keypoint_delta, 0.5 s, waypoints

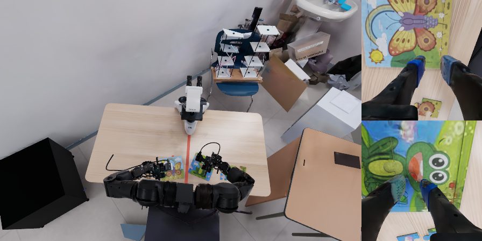R 166 1290 330, -19 98 9, 40 0 92, 21. L -91 1245 274, 41 91 6, 16 -1 -99, 19. Camera 1319, 1 89 46, 100 -1 0

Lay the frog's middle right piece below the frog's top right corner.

R502508499504501504501501496 L500500500501500495500500504
